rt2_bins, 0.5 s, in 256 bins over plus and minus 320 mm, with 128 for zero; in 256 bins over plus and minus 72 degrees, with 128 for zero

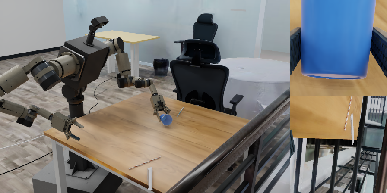R 223 -447 104, 93 1 -36, 36 0 93, 76. L 558 23 42, 53 -62 -58, -76 -65 0, 56. Camera 1062 -1740 869, -32 88 -34, 94 34 0

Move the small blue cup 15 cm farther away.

0 128 128 128 128 128 128 0 86 154 128 128 129 106 72
